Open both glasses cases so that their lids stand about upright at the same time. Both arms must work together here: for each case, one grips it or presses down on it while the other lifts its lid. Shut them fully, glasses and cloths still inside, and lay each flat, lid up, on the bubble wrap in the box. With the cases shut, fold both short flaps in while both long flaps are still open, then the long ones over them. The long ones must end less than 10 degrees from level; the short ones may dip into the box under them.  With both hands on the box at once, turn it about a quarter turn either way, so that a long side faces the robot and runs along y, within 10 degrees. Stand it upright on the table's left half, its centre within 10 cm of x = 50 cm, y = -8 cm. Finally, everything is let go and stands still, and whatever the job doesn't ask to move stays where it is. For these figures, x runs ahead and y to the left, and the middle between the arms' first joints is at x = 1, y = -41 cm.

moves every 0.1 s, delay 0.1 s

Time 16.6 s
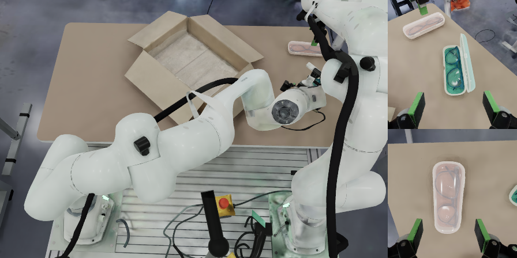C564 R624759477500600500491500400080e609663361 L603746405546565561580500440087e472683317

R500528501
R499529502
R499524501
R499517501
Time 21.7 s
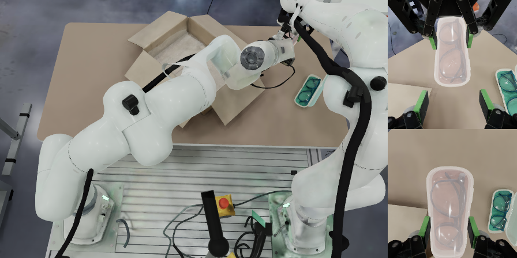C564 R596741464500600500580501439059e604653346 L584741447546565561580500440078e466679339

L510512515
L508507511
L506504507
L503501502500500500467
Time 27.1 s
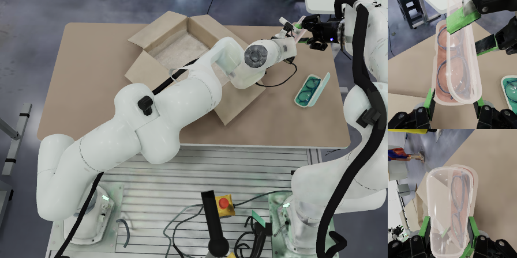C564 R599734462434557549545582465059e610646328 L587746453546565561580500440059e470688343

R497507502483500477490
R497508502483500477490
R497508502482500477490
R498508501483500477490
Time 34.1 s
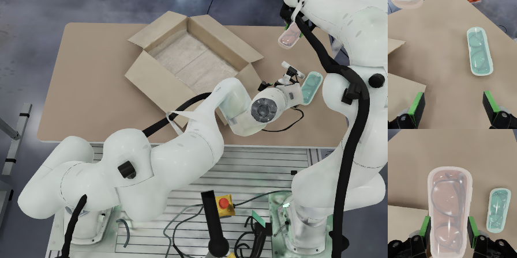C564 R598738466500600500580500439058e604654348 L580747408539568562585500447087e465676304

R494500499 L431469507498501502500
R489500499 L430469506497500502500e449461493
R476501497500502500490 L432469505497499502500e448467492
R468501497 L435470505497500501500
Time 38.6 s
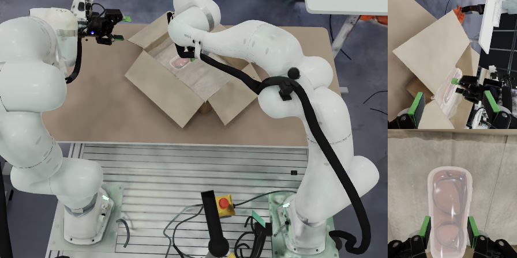C564 R495765458500600500570500428058e569679366 L439736470580549536544413520087e402647344

R499516501
R499510501
R500505501500500500516
R500504501500500500516
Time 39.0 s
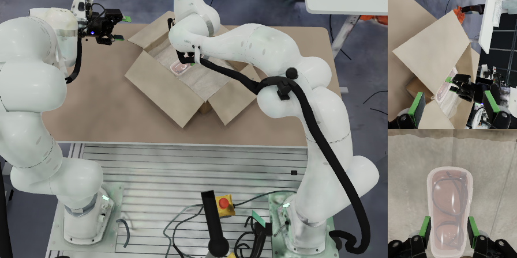C564 R495770458500600500570500428058e569680366 L439736470580549536544413520087e402647344

R500497501500500500516
R499489502500500501508
R500470501
R501459499
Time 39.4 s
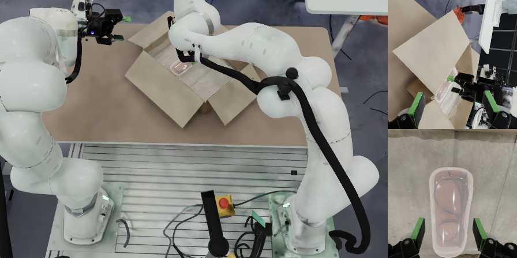C564 R495769458500600501570500428074e569679366 L439736470580549536544413520087e402647344

R507451497
R512453496499499500500
R530467492500497500513
R545479488500496500513
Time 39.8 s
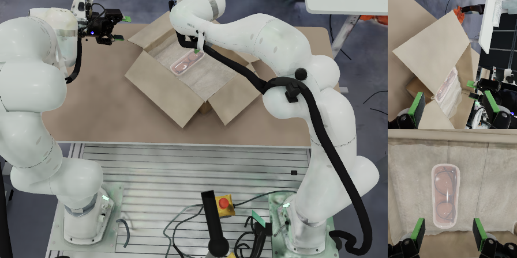C564 R499747457500600500571500429075e573672361 L439736470580549536544413520087e402647344

R562494482500496501511
R569499481500495501500
R573503480500495501500
R571501480500495501500
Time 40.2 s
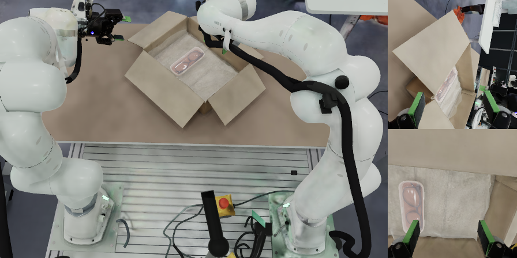C564 R522743451501600500575500433087e585658351 L439736470580549535544413520087e402647344

R569500479500494501500
R570501480500494501500
R570502481500495501500
R569501481500495501500
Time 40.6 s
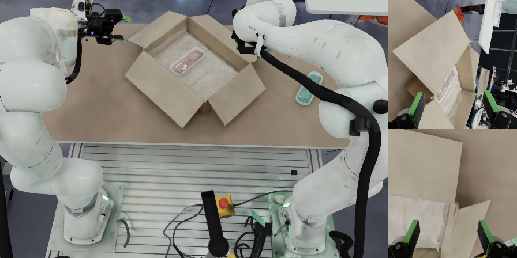C564 R557743441501600500580499440087e597648333 L439736470580549535544413520087e402647344

R566505482500496501500
R564509484501497501500
R559517487
R556520488
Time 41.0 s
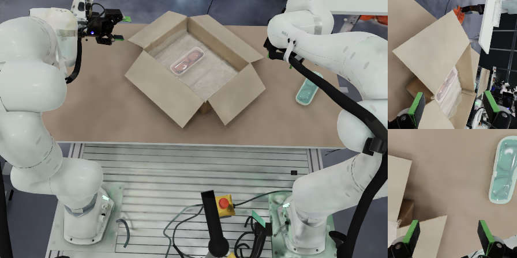C564 R585745434500600500583500444087e604645322 L439736470580549535544413520087e402647344

R554523490
R554523491
R547521492
R539517493
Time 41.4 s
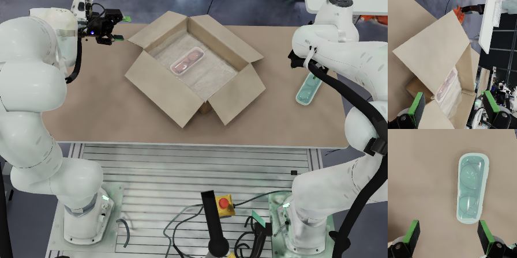C564 R609755429500600500583500444087e608645318 L439736470580549535544413520087e402647344

R524511496
R516507498
R505503500
R502502501
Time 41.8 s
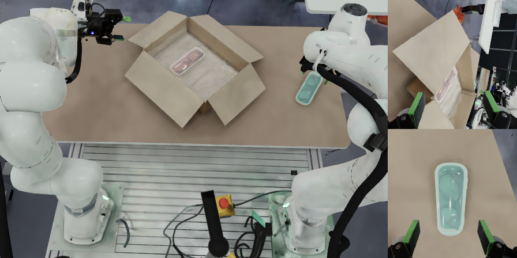C564 R618759426500600500583500445087e609645318 L439736470580549535544413520087e402647344

hold
hold
R500504501500499500493
R500508501500499500493
R500517500500499500494
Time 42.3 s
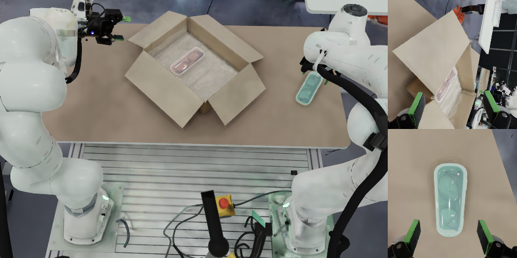C564 R619760426500600500584500445083e609645319 L439736470580549535544413520087e402647344

R500523500
R500528499
R500528500
R500521500
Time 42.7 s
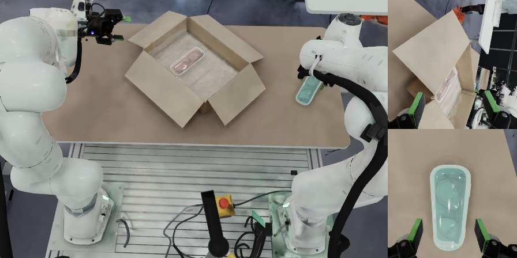C564 R619770426500600500584500446080e609645323 L439736470580549535544413520087e402647344

R500515501
R500506500
R500503500
R500500501500500500465
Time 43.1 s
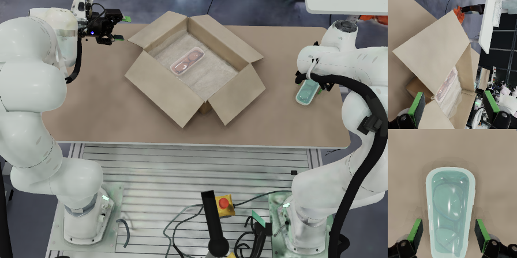C564 R619775426500600500584500446080e609646327 L439736470580549535544413520087e402647344

R500500501500500500465
R500500501500500500468
R500500500500500500478
R500501500500500500485
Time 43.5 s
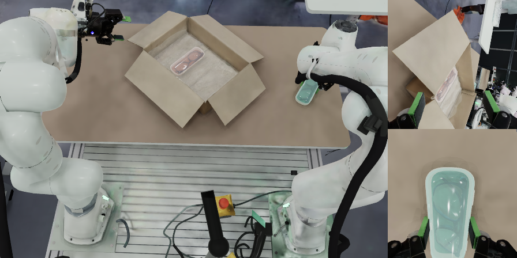C564 R619775426500600500584500446061e609646327 L439736470580549535544413520087e402647344

R500501500500500500485
R500501500500500500485
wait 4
R500500500
hold
R500492500
R500485500
R494471501
R487461501
R473458502
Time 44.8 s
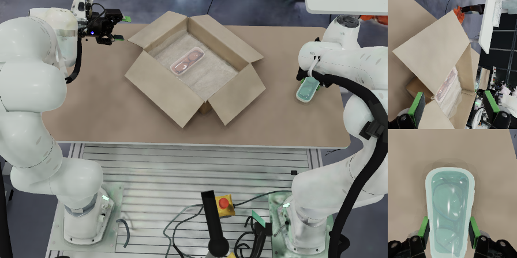C564 R617768426500600500584500446061e609645323 L439736470580549535544413520087e402647344

R464459503
R456462505
R453462506
R449468506500502500490
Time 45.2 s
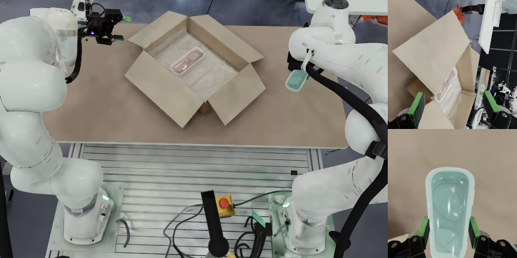C564 R601752429500600500584500446061e607644318 L439736470580549535544413520087e402647344

R446472506
R441483507499503500490
R438489508499505500490
R436495510500506500490
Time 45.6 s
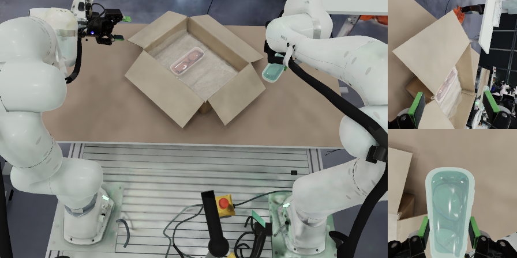C564 R576744432500600500582500443061e603645320 L439736470580549535544413520087e402647344

R435495509500507500490
R434495509500506500490
R434496509499506500490
R436496510500506499490
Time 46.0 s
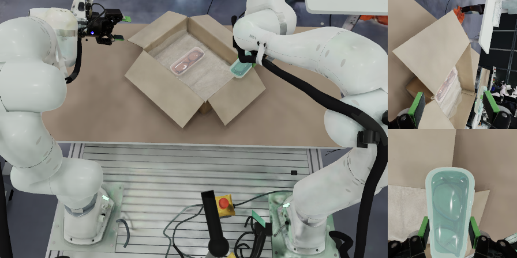C564 R547744436499600500577501436061e597648331 L439736470580549535544413520087e402647344

R436496510500506499490
R441503509500505499490
R447509509500504499490
R463523508500503500490
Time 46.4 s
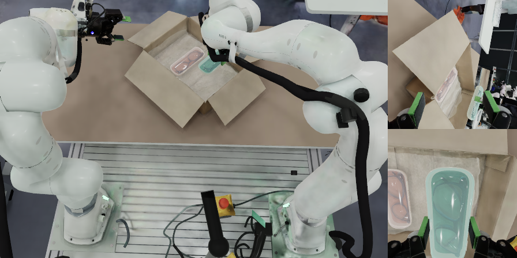C564 R520746440500600500572500430061e588653343 L439736470580549535544413520087e402647344

R474532505
R490539503
R496539502
R500531501
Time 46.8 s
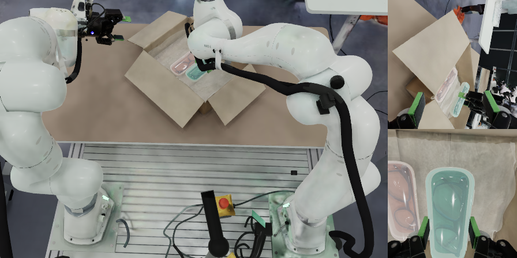C564 R511762441499600499570500429061e582660352 L439736470580549535544413520087e402647344

R501525502
R501514501
R500508501
R500502501
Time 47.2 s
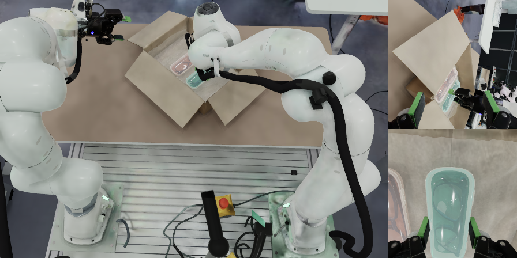C564 R511773442499600499570500429061e580663355 L439736470580549535544413520087e402647344

R500503501
R500499501501501499514
R500495501501501499514
R501479500500500500514
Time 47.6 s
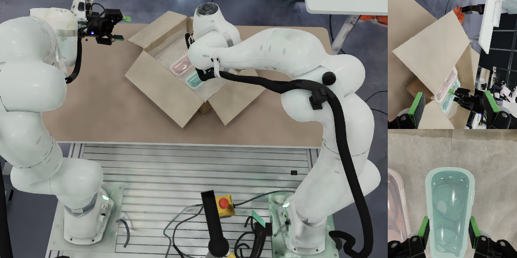C564 R511773442500600500570500429065e580662354 L439736470580549535544413520087e402647344

R501462501500500500506
R503444499
R502439498500500500500
R508446498501495505513
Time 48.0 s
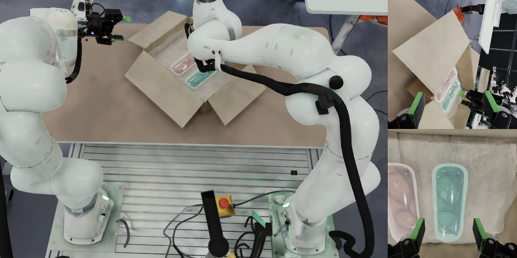C564 R511761442500600500570500428075e581660351 L439736470580549535544413520087e402647344

R516455497501490510513
R533472496502483518511
R538483494503479522500
R528493494503487516500
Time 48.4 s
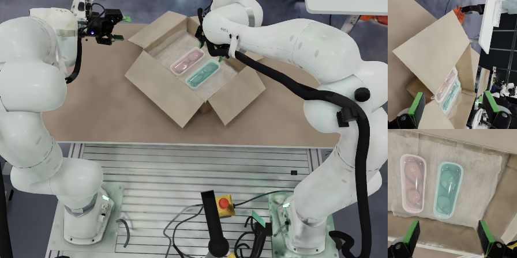C564 R517742442486599501579512440087e589653342 L439736470580549535544413520087e402647344

R523496494502487514500
R513496495503487512500
R531496497503485517500
R524494494503486514500
